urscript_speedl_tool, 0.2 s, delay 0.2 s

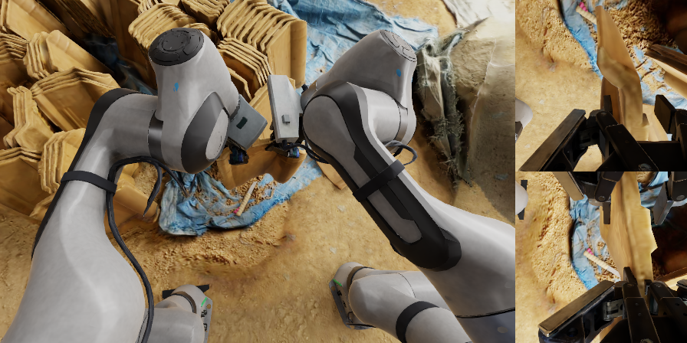R 32 588 255, -50 86 -8, -13 2 99, 9. L -36 580 246, 18 98 3, -12 -1 99, 48. Camera 1015, 0 95 30, 100 0 0

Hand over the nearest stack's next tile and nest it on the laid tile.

speedl(in_tool([-0.033, 0.003, -0.018, 0.07, -0.02, -0.12]), a=5) # right
rq_move(255) # right
speedl(in_tool([0.068, -0.008, -0.114, 0.02, -0.04, -0.09]), a=5) # left
rq_move(89) # left
